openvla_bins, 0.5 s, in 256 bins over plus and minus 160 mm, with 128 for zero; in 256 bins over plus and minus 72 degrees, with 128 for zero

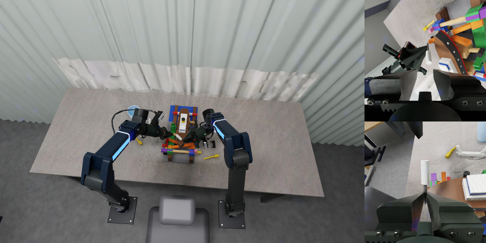R 14 101 1048, -79 45 42, 4 -65 76, 5. L -63 63 989, 79 18 58, -57 -13 81, 30. Camera 1173, 0 -47 -88

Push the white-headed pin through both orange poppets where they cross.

128 128 128 128 128 128 0 128 128 128 128 128 128 94
